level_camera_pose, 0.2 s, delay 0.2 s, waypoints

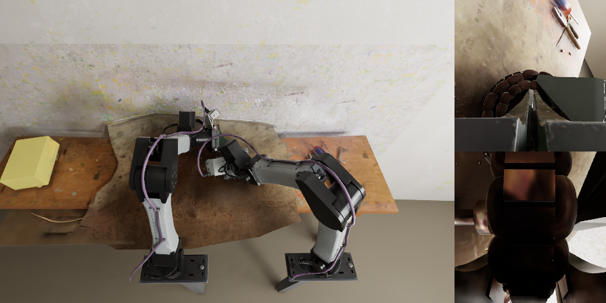R 37 772 494, -18 73 65, -13 -68 72, 46. L -2 744 531, 91 32 25, 41 -72 -56, 0. Camera 834, -2 82 57, 100 2 0
R509693374482573565487432572046 L499686383591532525541428444000

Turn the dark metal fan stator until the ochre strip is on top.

R512690375496570571492429570031 L499687383591532526541429443000
